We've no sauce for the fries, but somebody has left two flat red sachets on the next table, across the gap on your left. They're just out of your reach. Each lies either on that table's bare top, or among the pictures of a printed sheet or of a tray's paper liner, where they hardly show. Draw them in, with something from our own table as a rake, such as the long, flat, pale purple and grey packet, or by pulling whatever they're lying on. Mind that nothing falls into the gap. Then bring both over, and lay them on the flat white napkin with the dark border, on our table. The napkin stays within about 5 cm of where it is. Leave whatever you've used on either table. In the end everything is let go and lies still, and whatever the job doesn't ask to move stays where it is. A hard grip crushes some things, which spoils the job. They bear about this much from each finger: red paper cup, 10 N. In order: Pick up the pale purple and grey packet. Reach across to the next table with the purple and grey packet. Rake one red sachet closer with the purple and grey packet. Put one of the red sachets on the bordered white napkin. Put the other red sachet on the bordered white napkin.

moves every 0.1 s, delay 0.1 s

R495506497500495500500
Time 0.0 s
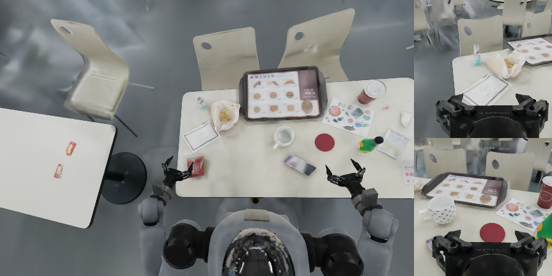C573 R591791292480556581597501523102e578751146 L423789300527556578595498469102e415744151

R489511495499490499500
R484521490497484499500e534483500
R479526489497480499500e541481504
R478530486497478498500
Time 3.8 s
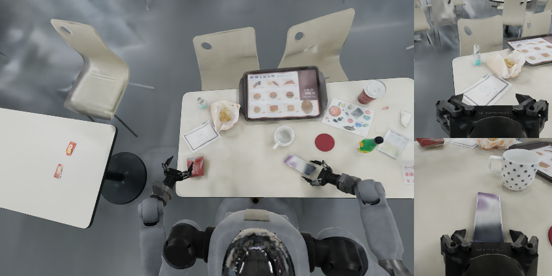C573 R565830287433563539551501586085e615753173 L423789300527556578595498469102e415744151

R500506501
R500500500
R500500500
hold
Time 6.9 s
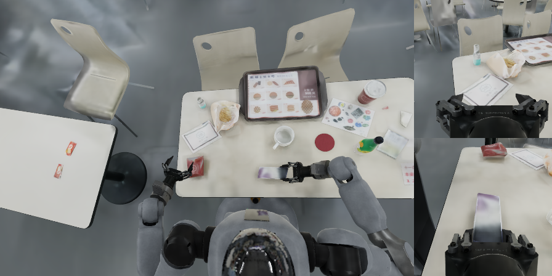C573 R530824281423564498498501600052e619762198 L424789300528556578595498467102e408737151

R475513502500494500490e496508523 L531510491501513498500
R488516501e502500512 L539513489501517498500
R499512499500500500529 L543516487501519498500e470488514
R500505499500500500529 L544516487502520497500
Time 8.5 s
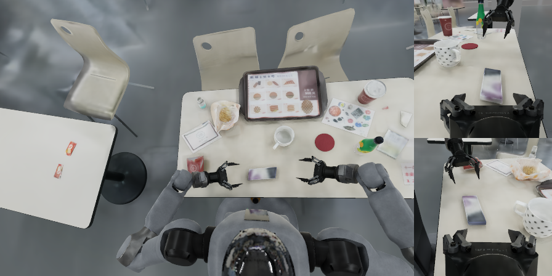C573 R556805284423560519525501597080e632737187 L493818281590543509510499401092e383755197

R514493500500505500500 L507509497500504499500
R504498499 L500503500
L497501499
L498501499
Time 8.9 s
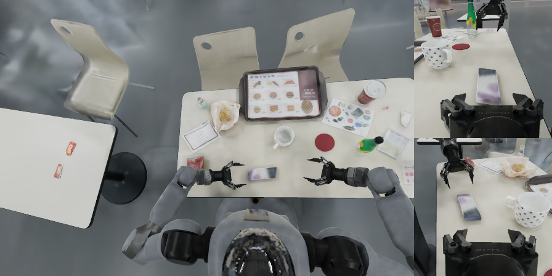C573 R559803284423560522529501596080e632734182 L495820280590543505506500400092e385759201

L498501499
L498501499
L498500499
hold
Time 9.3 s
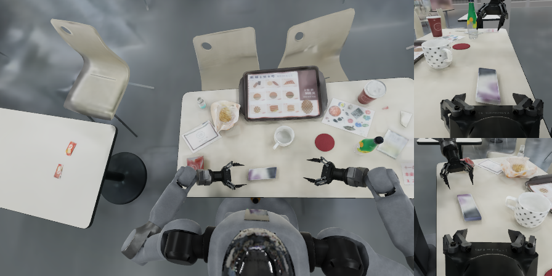C573 R559803284423560522529501596080e632734182 L495821280590542506507499400092e385759201

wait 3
L502502500
L503504501
L504505501
L504504501
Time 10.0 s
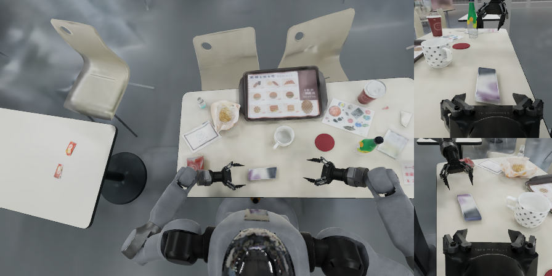C573 R559803284423560522529501596080e632734182 L496822280590542506507499400092e385759201

L505504501
L504505501
L504505501
L504505501
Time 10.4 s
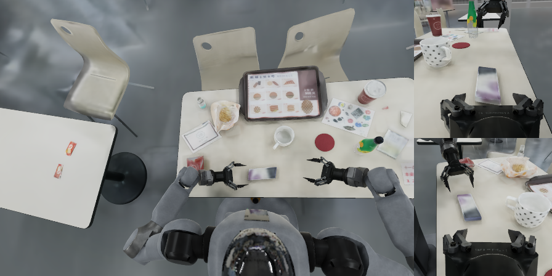C573 R559803284423560522529501596080e632734182 L497824280590542506507499400092e386761202

L505504502
L504505502
L504505501
L504505501
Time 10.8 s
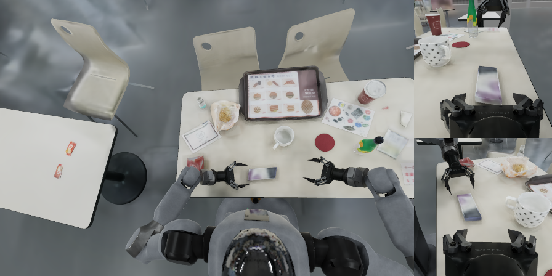C573 R559803284423560522529501596080e632734182 L499825280590542506507499400092e387762202

L505505501500501500500
L504505501
L504505501
L504505500
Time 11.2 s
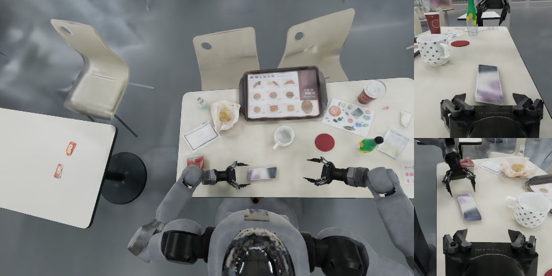C573 R559803284423560522529501596080e632734182 L501827281590542505506499400092e389764203

L504505500
L503505500
L502505501
L502506501
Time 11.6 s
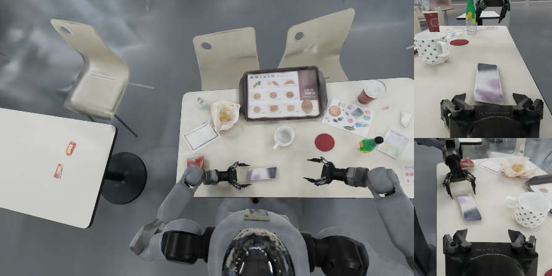C573 R559803284423560522529501596080e632734182 L502829280591542505506499400092e390765203

L502506501
L501506501
L500506501
L500505501
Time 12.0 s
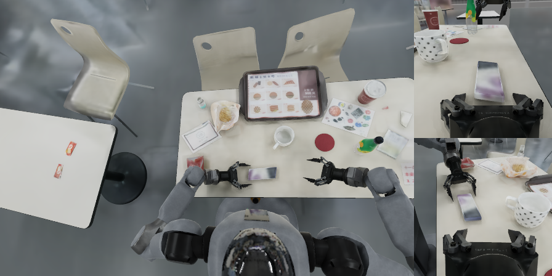C573 R559803284423560522529501596080e632734182 L502831281591542505506499400092e391766204

L501505500
L500508500
L500500500
L500500500500500500500
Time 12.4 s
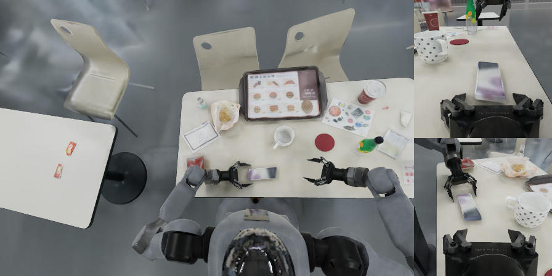C573 R559803284423560522529501596080e632734182 L503831281591541505506500400092e392767204

hold
hold
L500498500500500500460
L500496500500500500460
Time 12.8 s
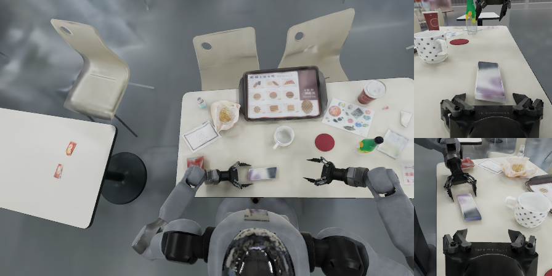C573 R559803284423560522529501596080e632734182 L503831281591541505506500400082e392766204

L500497500500500500460
L500498501500500500473
L500499500500500500484
L500498500500500500485
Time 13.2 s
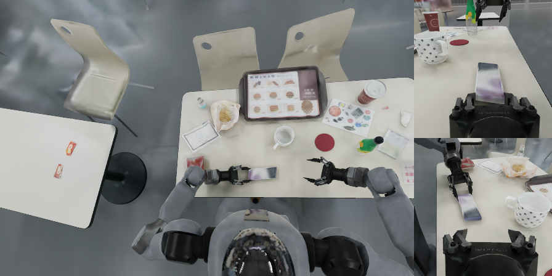C573 R559803284423560522529501596080e632734182 L503830281591541505506500400052e392766204

L500498500500500500485
hold
L500492500
L500486500
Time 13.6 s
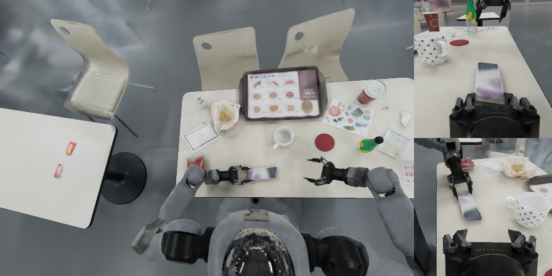C573 R559803284423560522529501596080e632734182 L503829281591541505506500400052e391766203

L500474500
L500465500
L501475500
L502491499
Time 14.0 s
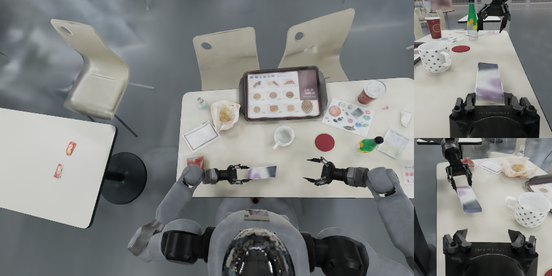C573 R559803284423560522529501596080e632734182 L503820281591541505506500400052e389763203

hold
hold
hold
L488495505499496500490
L476489512499491501490
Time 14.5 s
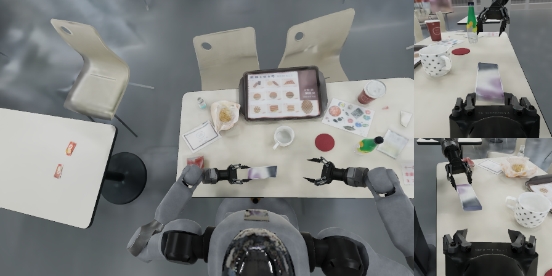C573 R559803284423560522529501596080e632734182 L501818281591541507508499400052e387761200

L458481521499485502490
L450474525498481501490
L443475527498479502490
L441475527499479502490
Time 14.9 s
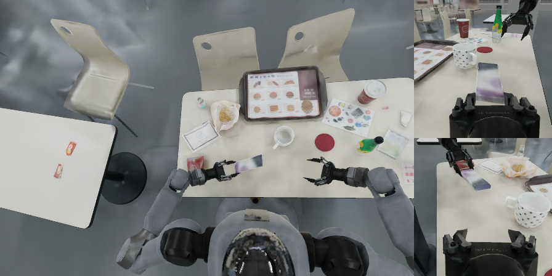C573 R559803284423560522529501596080e632734182 L482810292585543529534496406052e383751190

L438479527498479502490
L438482527498479501490
L435486527498478501490
L434489526498478502490
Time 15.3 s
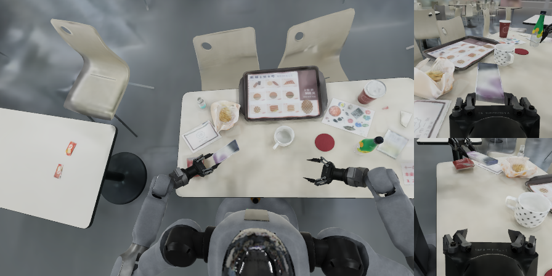C573 R559803284423560522529501596080e632734182 L459803301574546549558494419052e384744179

L434494525498478502490
L433497525498478502490
L431501524497478502490
L431501523497478501490
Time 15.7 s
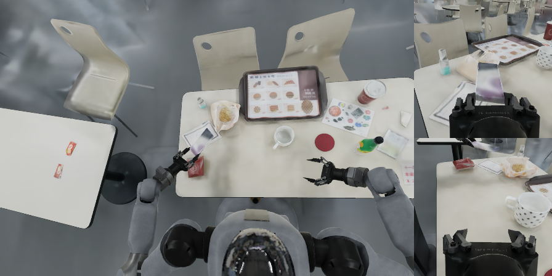C573 R559803284423560522529501596080e632734182 L429801313551550570583493444052e389745172

L431501523498478501490e512514500
L431502524498478502490
L431502524498478501490
L432501523498478501490
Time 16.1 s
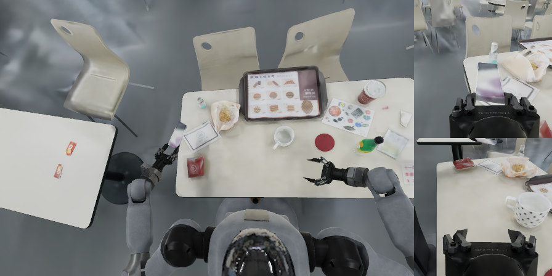C573 R559803284423560522529501596080e632734182 L404802321530554579595493469052e393749173

L430502522498478501490e495509516
L431501522498479501490e490505519
L429504516497478502490
L429504512497477502490
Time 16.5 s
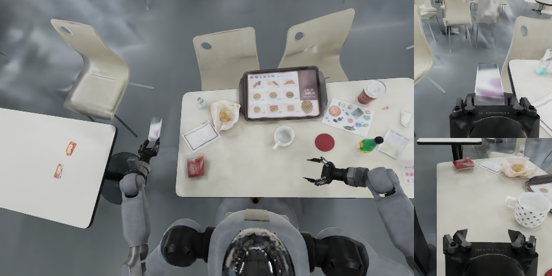C573 R559803284423560522529501596080e632734182 L372803331499557582600495505052e391754180

L430505505497477501490e494506518
L429504501498477501490e490501518
L429508494497478502490
L431510489497477501490
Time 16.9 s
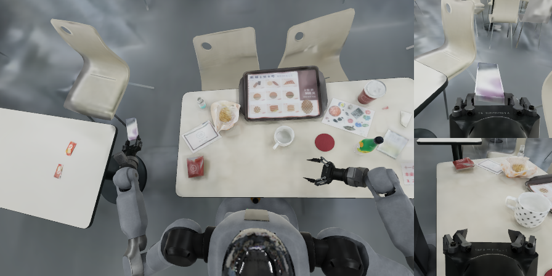C573 R559803284423560522529501596080e632734182 L343805331471560575593498538052e390758188

L431509483497477501490e496504516
L433509479498478501490e491498514
L433510473497478502490
L436513470497478501490
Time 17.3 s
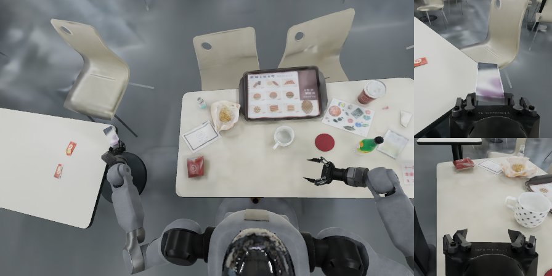C573 R559803284423560522529501596080e632734182 L319808325450562561578501562052e389760194

L438511471498479500490e490496516
L441511471498480500490e484490516
L452508476497484501490
L466509482498488500490
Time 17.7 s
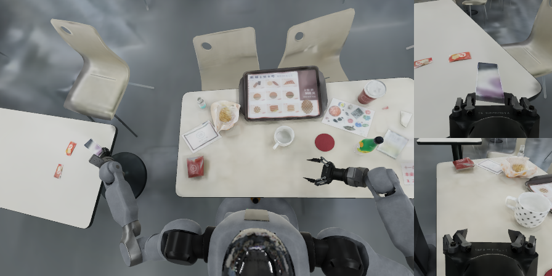C573 R559803284423560522529501596080e632734182 L294812313435563542557504582052e386760201

L483504491499494500490e491492505
L494502497e492491499
hold
hold
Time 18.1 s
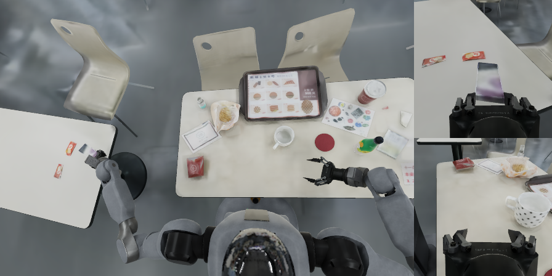C573 R559803284423560522529501596080e632734182 L288813310432563537551505586052e383758204

hold
hold
L487500493500498501490
L474500486500497501490
L457501476500495500490e484480501
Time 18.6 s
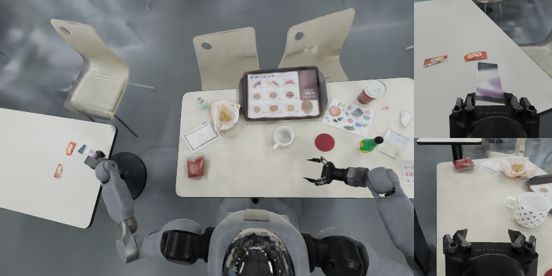C573 R559803284423560522529501596080e632734182 L285813309431563536549505587052e382757204

L446502469500493500490e480475504
L439504463499492501490
L439507461499491501490
L438506461499491501490
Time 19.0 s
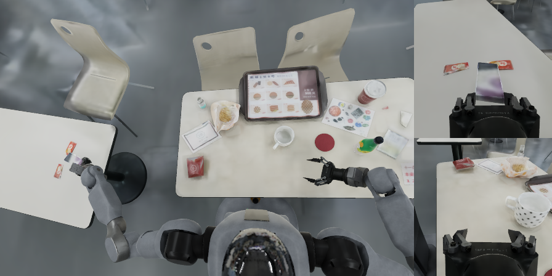C573 R559803284423560522529501596080e632734182 L261814296427562529540505591052e375748209

L440504463500491500490
L450510472500493500490
L460516482499495500490
L476520489499497499490
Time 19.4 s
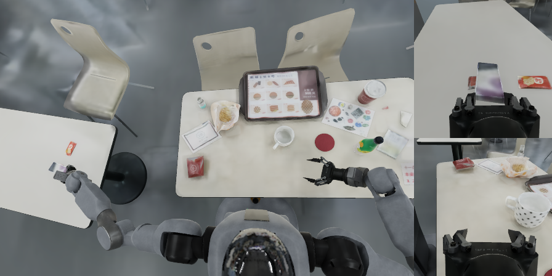C573 R559803284423560522529501596080e632734182 L241816289424561524534505594052e371743222

L486519490
L498514492498499497490
L505507492497499495490
L510498493496500493490
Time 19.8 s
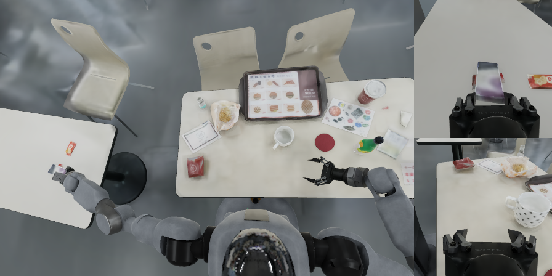C573 R559803284423560522529501596080e632734182 L238821286426564521532506595052e370741231

L515495496496501491490
L515491497496501491490
L514491498496501492490
L516495497497501495490
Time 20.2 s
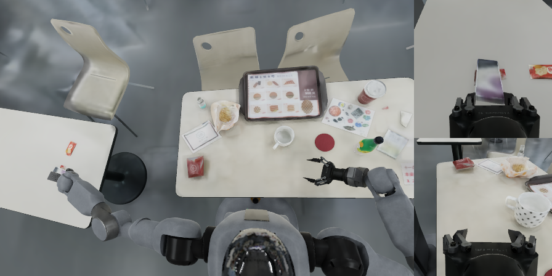C573 R559803284423560522529501596080e632734182 L244819283435574517533507594052e369738225

L518498496e498496469
L521501496e499497465
L521501496
L521502497
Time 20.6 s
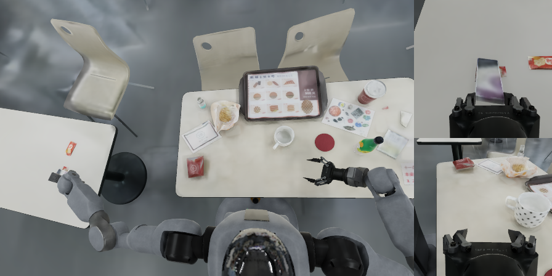C573 R559803284423560522529501596080e632734182 L251818280436575515533508594052e368737215

L521502497
L521501496e502495474
L522501496e500490475
L520500495
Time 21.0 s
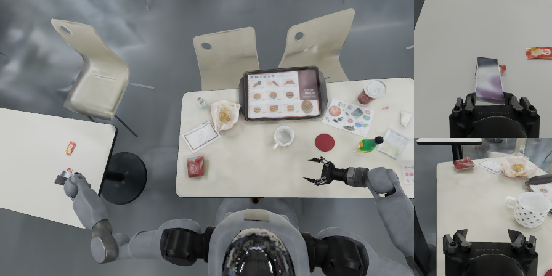C573 R559803284423560522529501596080e632734182 L258819278436575516532508594052e370738206

L521501496
L521502496
L521502496e502490480
L521502495e500486480
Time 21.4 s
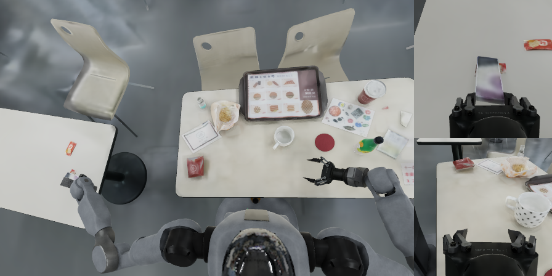C573 R559803284423560522529501596080e632734182 L265819275436575516533508594052e372738197

L521501494
L521502494
L521502495
L521501495e503490484
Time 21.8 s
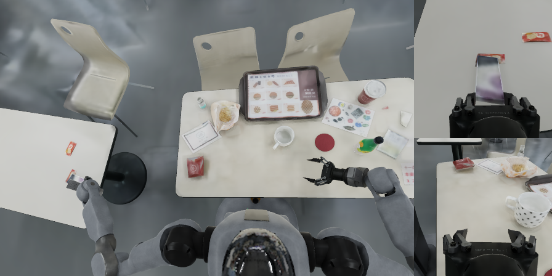C573 R559803284423560522529501596080e632734182 L273820272436575516533508594052e373735190

L521501495e501487484
L512500497
L505500500
hold
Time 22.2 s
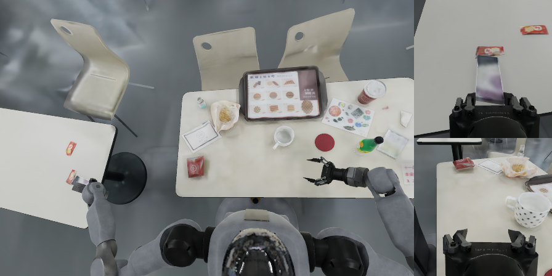C573 R559803284423560522529501596080e632734182 L279820270436575516533508594052e374732186

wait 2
L500503501503500503490
L501507501505500506490
L504512499504499506490
L504511502505499507490
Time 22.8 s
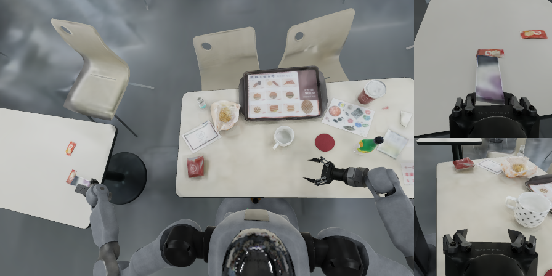C573 R559803284423560522529501596080e632734182 L279822269431570519532506595052e376735183

L504510503505500507490
L505512501505500506490
L503511502504500506490
L502512502503500504490
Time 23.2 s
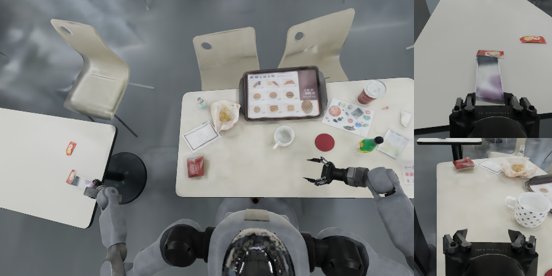C573 R559803284423560522529501596080e632734182 L279825270424561523531502595052e379739182

L501508501502500502514
L500503499500500501511
L500501500501500505508
L500501500503500510500
